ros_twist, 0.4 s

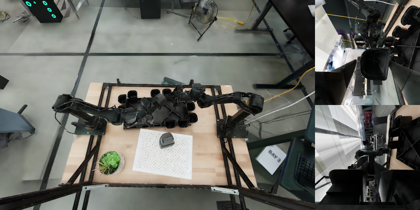R 123 -16 259, -5 100 4, -12 3 -99, 11. L 72 36 283, 65 -75 -11, -13 3 -99, 76. Camera -257 21 941, 43 1 -90, 2 -100 0

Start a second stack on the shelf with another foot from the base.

right_twist: {linear: {x: 0.011, y: -0.013, z: -0.004}, angular: {x: -0.01, y: -0.03, z: 0.01}}
right_gripper: {position: 0.000}
left_twist: {linear: {x: -0.037, y: 0.033, z: 0.003}, angular: {x: 0.01, y: 0.01, z: 0.00}}
left_gripper: {position: 0.079}
